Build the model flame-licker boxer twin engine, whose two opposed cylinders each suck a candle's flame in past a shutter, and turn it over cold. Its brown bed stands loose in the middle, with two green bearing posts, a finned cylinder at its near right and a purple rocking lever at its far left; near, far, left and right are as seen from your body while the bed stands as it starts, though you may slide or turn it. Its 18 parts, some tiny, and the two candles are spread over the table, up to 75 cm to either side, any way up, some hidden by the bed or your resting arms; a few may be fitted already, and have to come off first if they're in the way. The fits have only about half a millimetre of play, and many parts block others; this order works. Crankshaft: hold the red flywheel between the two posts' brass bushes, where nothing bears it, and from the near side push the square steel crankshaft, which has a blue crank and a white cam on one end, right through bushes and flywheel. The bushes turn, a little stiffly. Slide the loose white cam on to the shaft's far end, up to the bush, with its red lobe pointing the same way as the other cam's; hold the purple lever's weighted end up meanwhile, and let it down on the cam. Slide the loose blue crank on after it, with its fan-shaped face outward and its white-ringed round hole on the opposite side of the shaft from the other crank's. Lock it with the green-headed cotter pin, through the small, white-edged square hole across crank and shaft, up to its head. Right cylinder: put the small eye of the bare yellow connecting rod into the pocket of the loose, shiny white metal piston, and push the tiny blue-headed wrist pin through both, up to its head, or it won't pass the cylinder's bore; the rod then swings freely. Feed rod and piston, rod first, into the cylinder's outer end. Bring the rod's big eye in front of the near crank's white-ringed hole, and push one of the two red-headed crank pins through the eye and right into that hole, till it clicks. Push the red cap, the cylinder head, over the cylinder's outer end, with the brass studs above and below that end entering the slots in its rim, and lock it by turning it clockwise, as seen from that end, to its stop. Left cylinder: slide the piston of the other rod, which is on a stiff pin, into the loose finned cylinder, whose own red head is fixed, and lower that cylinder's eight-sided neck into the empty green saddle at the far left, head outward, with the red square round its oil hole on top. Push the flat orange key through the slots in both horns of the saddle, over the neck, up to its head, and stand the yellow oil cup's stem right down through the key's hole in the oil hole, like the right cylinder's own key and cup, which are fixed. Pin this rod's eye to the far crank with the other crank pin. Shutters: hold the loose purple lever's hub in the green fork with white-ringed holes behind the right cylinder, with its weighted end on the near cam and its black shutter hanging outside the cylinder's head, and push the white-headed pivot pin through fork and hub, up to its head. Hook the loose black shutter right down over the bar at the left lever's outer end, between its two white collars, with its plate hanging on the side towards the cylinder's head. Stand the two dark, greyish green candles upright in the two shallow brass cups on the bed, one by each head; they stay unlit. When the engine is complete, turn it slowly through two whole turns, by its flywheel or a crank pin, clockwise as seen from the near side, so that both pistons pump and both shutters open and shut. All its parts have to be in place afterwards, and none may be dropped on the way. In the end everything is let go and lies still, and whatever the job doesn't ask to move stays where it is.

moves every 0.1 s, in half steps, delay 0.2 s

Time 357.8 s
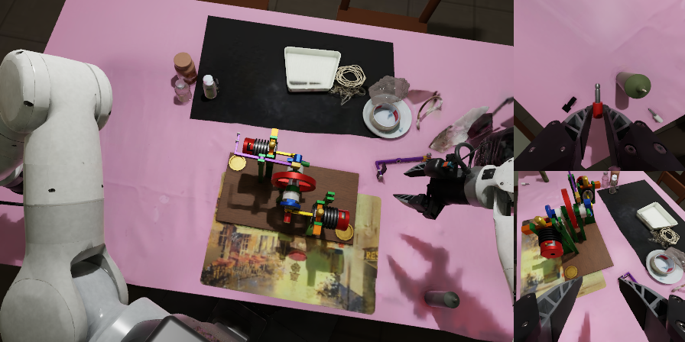C571 R583692304453584527549500587056e588626213 L366715311493600504566508425014e433600309

L518482495496496493490e474450475
L520478492494496492490e467442468
L523476492494498492490e460438458
L524474494495498491490e452436448
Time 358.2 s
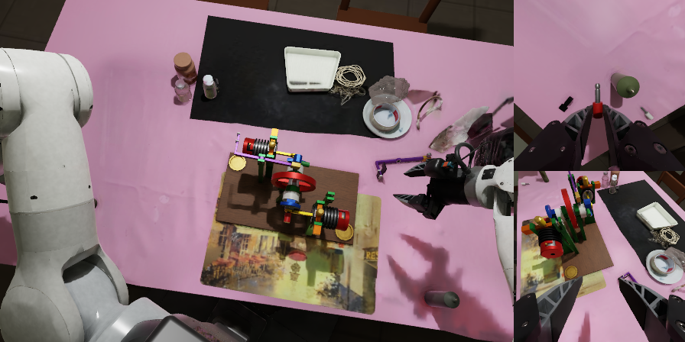C571 R583692304453584527549500587056e588626213 L369712310496600501567503425014e430593306

L523472492496500488490e444438441
L519470492495500491490e440442432
L516470496496502493490e436448425
L517472498499504494490e432456418
